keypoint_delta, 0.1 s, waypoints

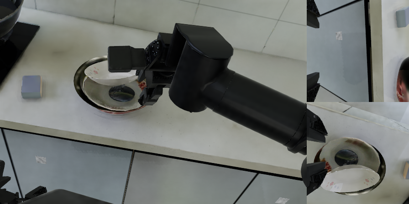R 59 541 587, -19 87 45, -18 -48 86, 39. L -212 771 414, 22 58 78, 97 -4 -24, 82. Camera 708, 12 70 70, 99 -17 0

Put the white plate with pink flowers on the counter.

R487488517508500500500506491
